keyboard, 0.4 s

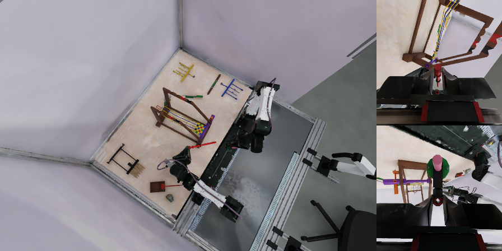R 259 1082 204, -53 83 -15, -3 -19 -98, 25. L -3 1132 176, -7 38 92, -26 -90 35, 20. Camera 1298, 1 96 28, 100 -1 0

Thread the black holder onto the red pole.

R> a1 x25 L> d12 r6 w7 i3 e2 j2 x20
